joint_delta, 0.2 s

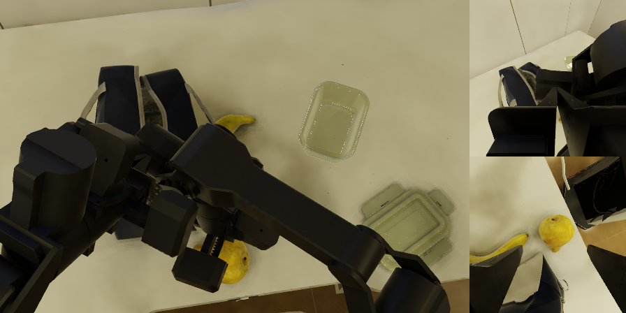R joints 45 127 120 -87 1 164, 292 -18 120, -5 -7 -100, -88 48 1, 86. L joints -38 81 86 -43 -2 -1, 324 65 329, 65 -46 -60, -58 -81 0, 0. Camera 50 1 923, 41 -6 -91, -14 -99 0

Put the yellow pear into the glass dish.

R502494474516500499501
